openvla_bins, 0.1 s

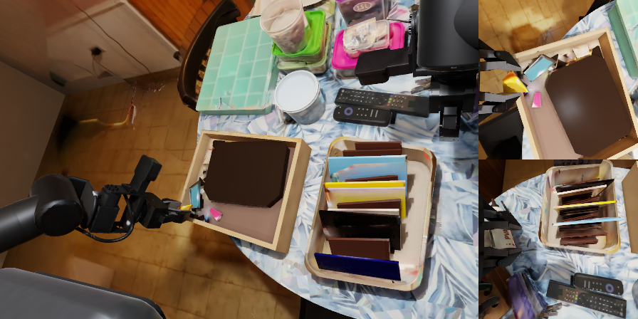R 356 -57 529, 44 54 72, 35 -84 42, 32. L -153 134 816, 61 15 78, 68 41 -61, 38. Camera 743, -51 -33 -79

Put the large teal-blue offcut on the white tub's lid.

128 128 128 128 128 128 78 135 119 125 131 130 131 50
